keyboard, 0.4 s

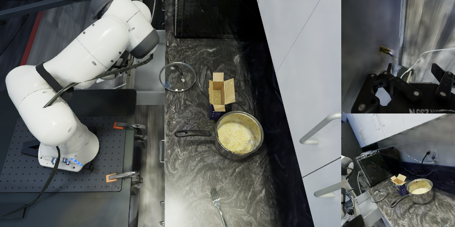R -267 1092 862, 35 87 35, -92 38 -4, 87. Camera 938, 0 88 47, 100 0 0

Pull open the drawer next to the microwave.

> r1
